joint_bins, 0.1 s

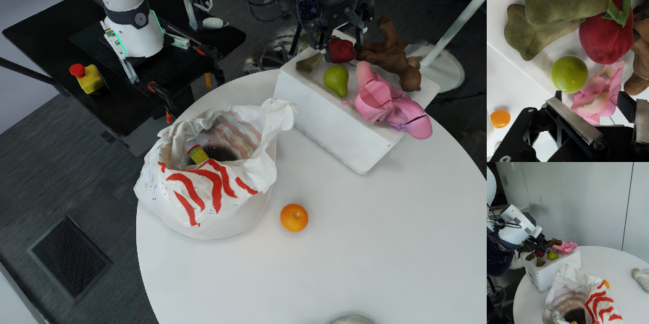R joints -12 15 29 -130 -73 166 119, 589 213 248, 53 3 -84, 50 80 34, 75. Camera 723 -310 614, -30 34 -89, 75 66 0

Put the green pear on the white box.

124 116 133 122 161 128 100 215
